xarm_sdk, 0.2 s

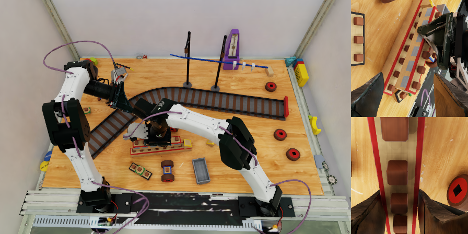R 228 86 76, 0 22 -98, 99 14 3, 31. L 327 218 171, 1 -87 -50, -50 -43 75, 52. Camera -178 10 953, 51 3 -86, 2 -100 -2
right.set_servo_cartesian([228.1, 86.1, 75.9, 178.2, -12.4, 98.5])
right.set_gripper_position(307)
left.set_servo_cartesian([326.6, 218.4, 171.4, 123.6, -25.8, -15.8])
left.set_gripper_position(509)

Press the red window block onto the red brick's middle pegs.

right.set_servo_cartesian([224.9, 74.4, 72.1, 180.1, -10.2, 97.7])
right.set_gripper_position(186)
left.set_gripper_position(515)
